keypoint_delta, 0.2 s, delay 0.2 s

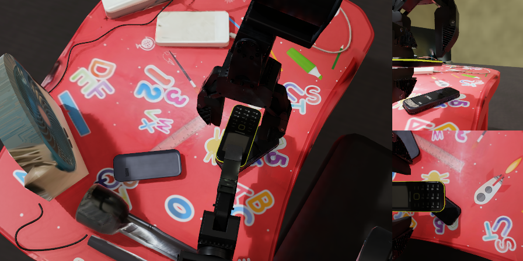R 69 893 381, -4 99 -16, 95 -2 -32, 64. L 58 897 334, 19 18 96, -4 98 -18, 14. Camera 985, 0 92 39, 100 0 0

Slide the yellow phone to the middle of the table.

R501509499523500491475501507 L500500500501487502500514498
